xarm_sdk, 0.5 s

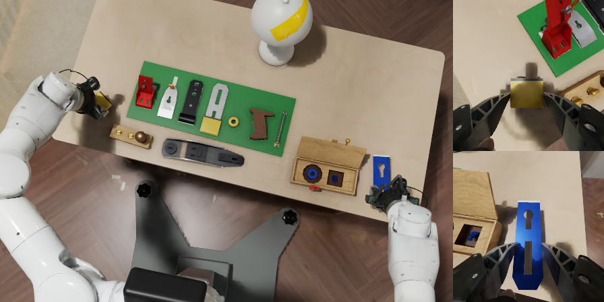R 426 -514 49, 50 7 -86, 14 -99 0, 50. L 507 400 53, 23 -15 -96, -57 -82 -1, 58. Camera 163 -93 1413, 20 5 -98, 20 -98 -1
right.set_servo_cartesian([425.8, -513.8, 49.3, 179.9, -30.4, 8.3])
right.set_gripper_position(498)
left.set_servo_cartesian([507.3, 400.3, 52.8, -179.7, -15.7, -34.7])
left.set_gripper_position(578)

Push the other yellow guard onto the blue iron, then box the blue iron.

right.set_servo_cartesian([425.8, -513.8, 49.2, 179.9, -30.4, 8.3])
right.set_gripper_position(380)
left.set_servo_cartesian([504.7, 400.7, 53.0, -179.7, -15.5, -34.8])
left.set_gripper_position(461)
